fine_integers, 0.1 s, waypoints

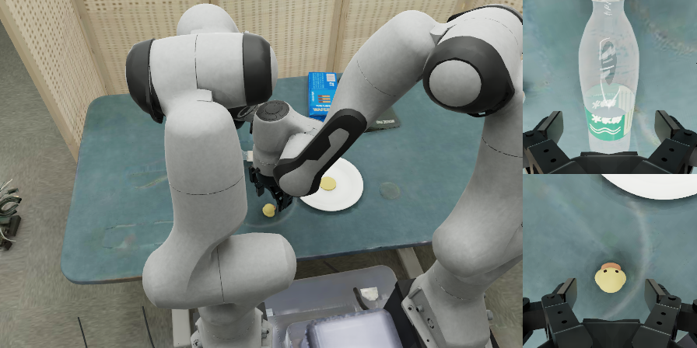R 323 105 63, -1 0 -100, -80 -59 0, 64. L 535 228 81, 10 42 -90, -97 23 0, 85. Camera -332 233 1033, 61 -10 -79, -16 -99 0
32292,10529,6287,-28033,14160,101,6398,53482,22819,8132,-17139,21746,3841,8495

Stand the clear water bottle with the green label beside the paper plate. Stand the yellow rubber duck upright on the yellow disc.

32183,10569,6128,-28122,14085,95,6393,53521,22804,8143,-17164,21785,3819,8493
